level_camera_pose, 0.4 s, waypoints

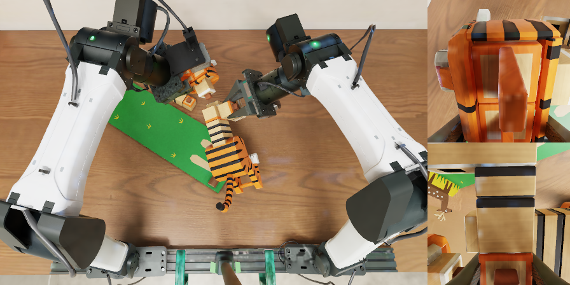R 38 547 269, -73 68 -10, 30 18 -94, 31. L -66 515 325, 42 84 34, 41 16 -90, 51. Camera 784, 0 95 33, 100 0 0
R510637317427568490530518406031 L484629331542584534541516410051

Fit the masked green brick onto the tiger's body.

R510637317427568490530518406000 L484632328542585531540513409011
